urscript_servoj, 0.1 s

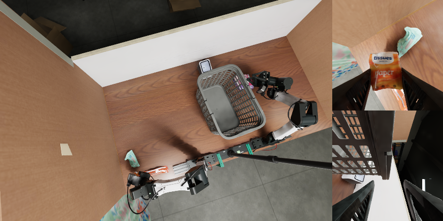R joints -12 108 57 76 -77 -66, 431 -184 276, 43 90 8, -3 -8 100, 57. L joints 91 106 78 -38 16 29, 45 687 108, 28 39 -88, 84 -54 3, 56. Camera 183 463 1190, 21 -7 -97, -29 -96 0
servoj([-0.2054, 1.8900, 0.9872, 1.3224, -1.3420, -1.1492]) # right
rq_move(100) # right
servoj([1.5920, 1.8533, 1.3589, -0.6582, 0.2739, 0.5043]) # left
rq_move(104) # left

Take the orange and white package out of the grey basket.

rq_move(97) # right
servoj([1.6740, 2.0100, 1.3912, -0.4733, 0.3442, 0.4832]) # left
rq_move(132) # left
